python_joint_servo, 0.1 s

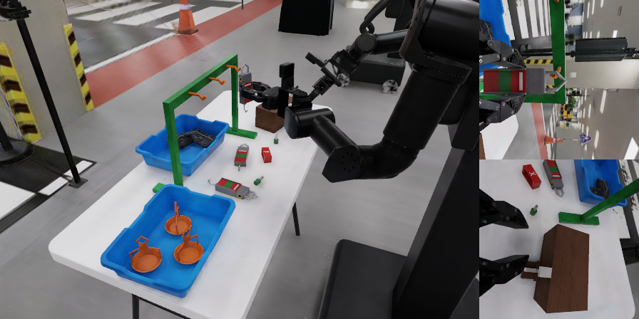R joints 26 -58 -5 -122 -85 37 -28, 380 -317 113, 57 16 -81, -1 -98 -20, 47. L joints -15 9 -49 -93 13 3 24, 535 -116 260, 91 -42 -1, -42 -91 1, 44. Camera 114 933 721, 32 -76 -57, -92 -39 0
right.servo_j([0.459, -1.011, -0.080, -2.126, -1.482, 0.653, -0.492])
right.gripper.move(0.047)
left.servo_j([-0.255, 0.152, -0.847, -1.623, 0.234, 0.050, 0.412])
left.gripper.move(0.044)

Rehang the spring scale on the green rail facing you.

right.servo_j([0.463, -0.983, -0.076, -2.139, -1.482, 0.640, -0.578])
right.gripper.move(0.042)
left.servo_j([-0.272, 0.166, -0.873, -1.622, 0.258, 0.043, 0.438])
left.gripper.move(0.030)
